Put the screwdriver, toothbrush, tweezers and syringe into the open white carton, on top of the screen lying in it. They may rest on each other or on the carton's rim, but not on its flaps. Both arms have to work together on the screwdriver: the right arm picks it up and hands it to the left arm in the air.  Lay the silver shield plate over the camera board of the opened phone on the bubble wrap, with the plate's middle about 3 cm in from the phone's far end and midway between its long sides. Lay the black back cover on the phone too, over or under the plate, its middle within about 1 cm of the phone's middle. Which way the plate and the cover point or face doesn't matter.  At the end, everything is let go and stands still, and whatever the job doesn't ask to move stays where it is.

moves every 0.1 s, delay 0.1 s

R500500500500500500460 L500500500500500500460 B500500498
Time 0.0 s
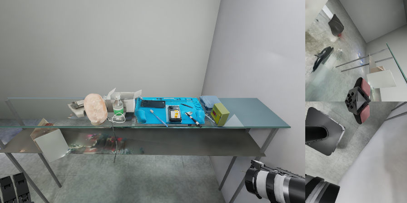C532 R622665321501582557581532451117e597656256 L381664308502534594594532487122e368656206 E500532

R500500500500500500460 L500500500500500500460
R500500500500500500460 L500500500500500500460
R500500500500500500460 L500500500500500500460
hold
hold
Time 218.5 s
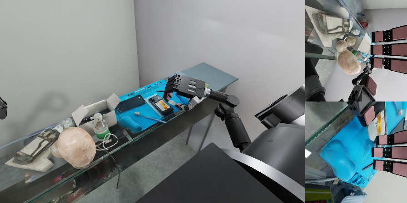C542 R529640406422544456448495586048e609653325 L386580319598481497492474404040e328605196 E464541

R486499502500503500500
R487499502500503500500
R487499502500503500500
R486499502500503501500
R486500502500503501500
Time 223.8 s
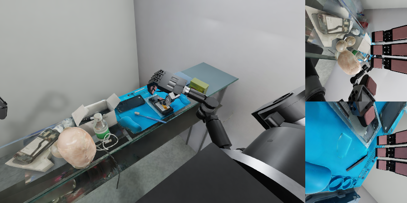C542 R507641420414544474469494595059e589655324 L386580319598481497492474404040e328605196 E464541

R500503500
R500503500
R500503500
R500503499
hold
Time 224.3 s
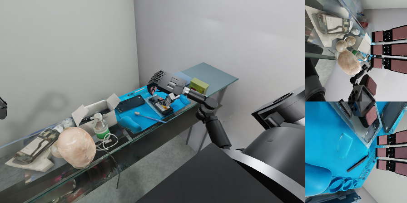C542 R507642420414544474469493595059e588655323 L386580319598481497492474404040e328605196 E464541

hold
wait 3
R497499501500502500500
R494498502500504500500
R495499501
R496500501500502500500
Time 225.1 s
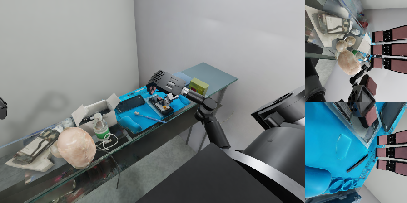C542 R506642420413544477472493596059e587656322 L386580319598481497492474404040e328605196 E464541

R495500502500503500500
R494500501500503500500
R495500501
R496500501500502500500
R496500502500503500500
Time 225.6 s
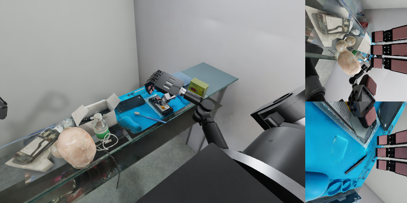C542 R503642421412544481476493597059e584656320 L386580319598481497492474404040e328605196 E464541

R496500501
R497500501500502500500
R497500501
R497500500500501500500
hold
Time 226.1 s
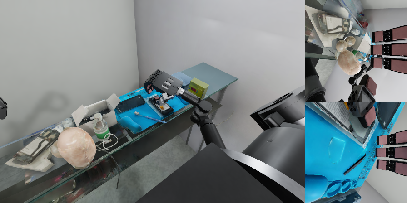C542 R501642422411544485480493598059e582656319 L386580319598481497492474404040e328605196 E464541

R498500500500501500500
R498500501500502500500
R497500501
R497500500500501500500
R498500501
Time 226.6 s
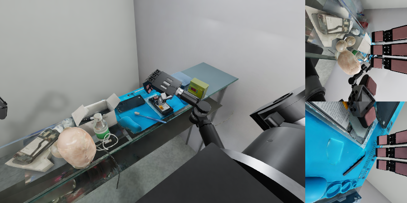C542 R500642422411544487482493598059e580656318 L386580319598481497492474404040e328605196 E464541

R498500501500502500500
R498500501
R497500500
R498500501500501500500
hold
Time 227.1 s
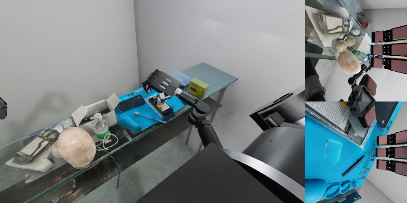C542 R499642423411544489485493599059e579656317 L386580319598481497492474404040e328605196 E464541

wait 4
R499500499
R498500499500501500500
R497500499
R497500499
R497500500500501500500
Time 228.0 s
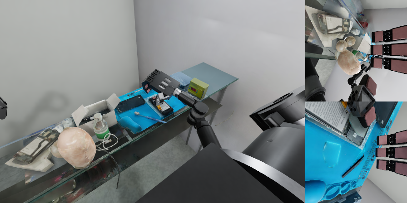C542 R498642423411544490486493599059e578656316 L386580319598481497492474404040e328605196 E464541

R497500500
R498500499
hold
hold
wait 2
R499493500
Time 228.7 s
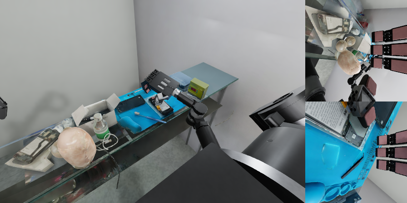C542 R497642423411544491487493599059e577656315 L386580319598481497492474404040e328605196 E464541

R500488500
R505487500
R508489500
R510490500
R510489500
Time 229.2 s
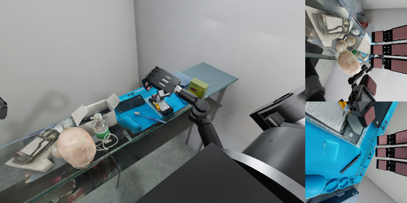C542 R499637422410544491487494599059e579656317 L386580319598481497492474404040e328605196 E464541

R508491500
R504496500
hold
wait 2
R505501504498500497500
R509502507496499495500
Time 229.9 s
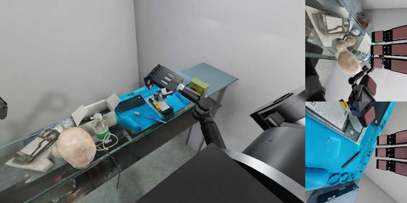C542 R502634422411544490487494599059e581656319 L386580319598481497492474404040e328605196 E464541

R512500510496499494500
R512500510496499494500
R511500510497499494500
R511501509496499494500
R512500509496499494500
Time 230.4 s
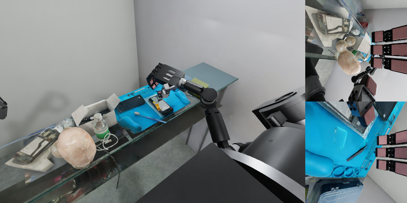C542 R508635426416552484484505599059e587653331 L386580319598481497492474404040e328605196 E464541

R512500510497499494500
R511501510497498495500
R511501509496498495500
R511500509496499494500
R511500510496499494500
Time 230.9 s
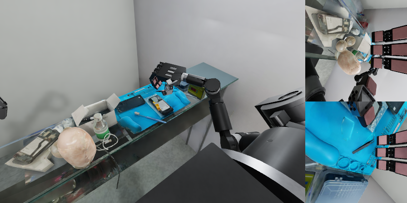C542 R514636431423559477482515597059e591648342 L386580319598481497492474404040e328605196 E464541

R510500509496499495500
R508499507497499496500
R507500507498499496500
R507500506498499497500
R505500504498500498500
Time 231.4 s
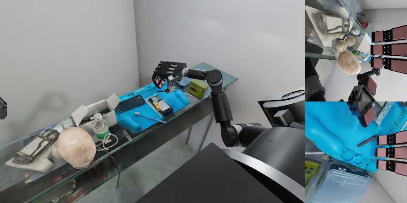C542 R519637435429564471482522596059e593643350 L386580319598481497492474404040e328605196 E464541

R505500504498500498500
R505500504498499497500
R505500505498499497500
R504500504
R504500503499500498500
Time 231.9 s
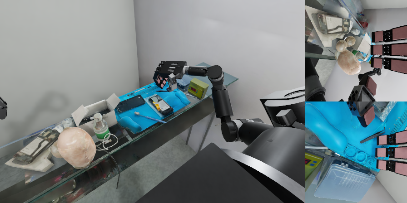C542 R521637437432566468482527595059e594640355 L386580319598481497492474404040e328605196 E464541

R503500503498499498500
R503499503
R503500502499500499500
R502500502
R502500502499500498500
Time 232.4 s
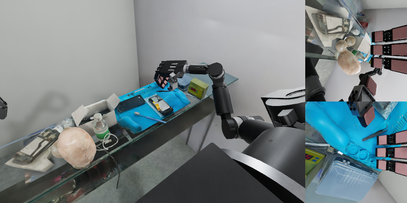C542 R523637438434567466482530594059e594638357 L386580319598481497492474404040e328605196 E464541

R502500502
R502499502
R502500502499499499500
R502500502
R501500502
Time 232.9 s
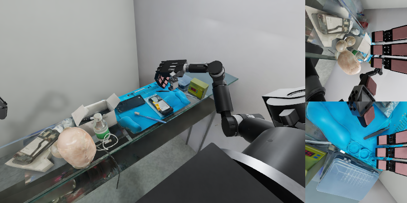C542 R524638439436568464482532593059e594636359 L386580319598481497492474404040e328605196 E464541

R501500501499500499500
R502500501
R502500502
R502500502499500499500
R502500501
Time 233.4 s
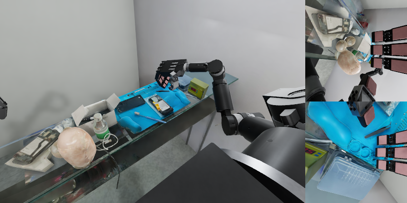C542 R525638440437569464482533593059e594636360 L386580319598481497492474404040e328605196 E464541

hold
hold
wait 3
R500501501
R500503501
R500503501
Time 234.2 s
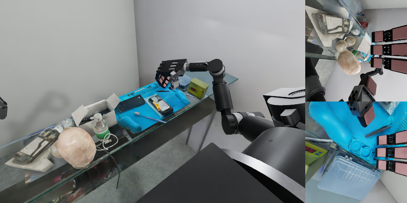C542 R526638440437569463482533593059e594635361 L386580319598481497492474404040e328605196 E464541

R499503501
R499502501
R500502501
R500503501
R500502500
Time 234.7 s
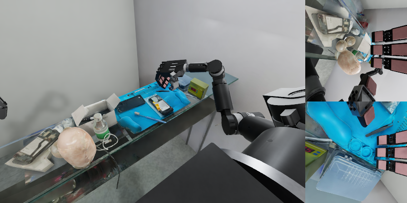C542 R526639440437569463482533593059e594635360 L386580319598481497492474404040e328605196 E464541

R499502500
R499502500
R500502500
R500503500
R500503500
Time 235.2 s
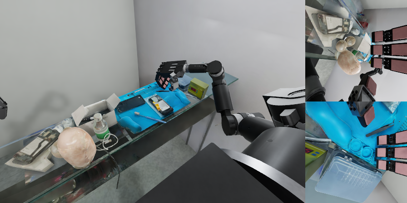C542 R525640440437569463482534593059e594636360 L386580319598481497492474404040e328605196 E464541

R500502500
R500502500
hold
hold
hold
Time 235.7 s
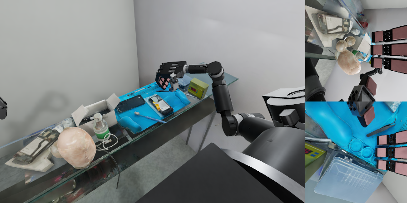C542 R526641440437569463482534593059e595636359 L386580319598481497492474404040e328605196 E464541

hold
R502500495
R505500491
R507501489
R506500489
R504500493
R503500494
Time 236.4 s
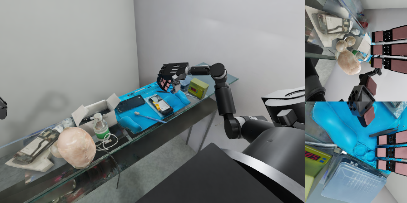C542 R528641436437569463482534593059e597638357 L386580319598481497492474404040e328605196 E464541

R503500492
R504501492
R503501494
R502500494
R502500494
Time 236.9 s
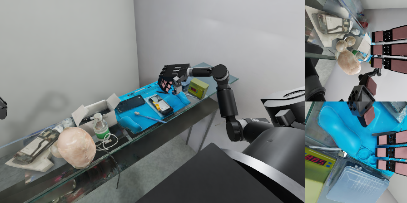C542 R529641432437569463482534593059e599640354 L386580319598481497492474404040e328605196 E464541

R502500495
R501500495
R501500495
R501500496
R501500496
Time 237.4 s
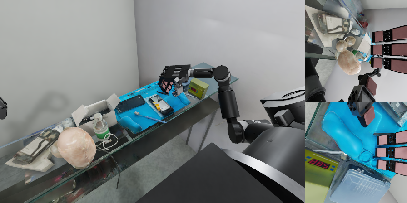C542 R530641429437569463482534593059e600641353 L386580319598481497492474404040e328605196 E464541

R501500497
R501500498
R500500497
R500500497
R500500498
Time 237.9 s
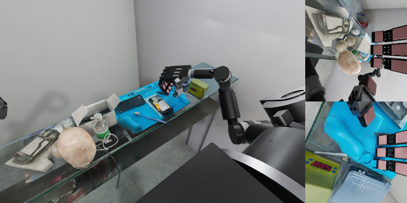C542 R530641428437569463482533593059e601641352 L386580319598481497492474404040e328605196 E464541

R500500498
R500500497
R500501497
R500501498
R500500498
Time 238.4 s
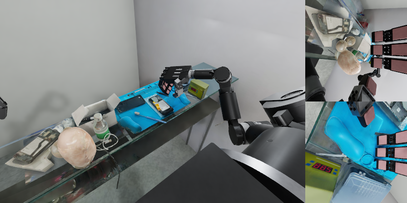C542 R530641426437569463482533593059e601642351 L386580319598481497492474404040e328605196 E464541

R500500497
R500500497
R500500498
hold
hold
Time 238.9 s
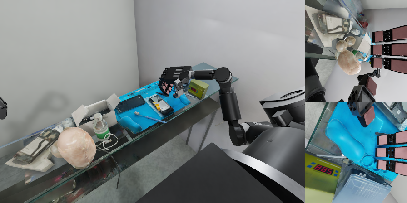C542 R530641425437569463482533593059e602642351 L386580319598481497492474404040e328605196 E464541

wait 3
R500495502
R500490504
R494493504500500501500
R488497503500501503500
R486498502499502504500
R487499501499502504500
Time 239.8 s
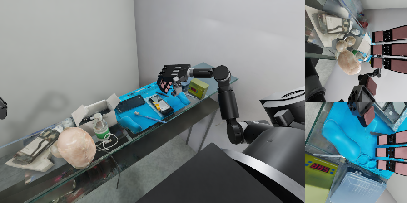C542 R527639427435567464483533593059e599641352 L386580319598481497492474404040e328605196 E464541

R488499501500501504500
R492499501500501503500
R493500501
R492500501
R491500502
